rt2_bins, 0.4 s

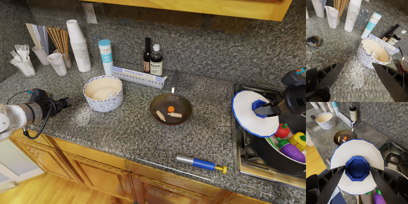R 538 -283 242, 39 42 -82, 66 -75 -7, 60. L 521 466 108, 83 -9 -55, 15 -92 37, 75. Camera 87 -15 668, 68 15 -72, 21 -98 0

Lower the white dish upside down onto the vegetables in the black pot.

0 129 82 121 104 135 122 193 137 173 123 149 145 158 8
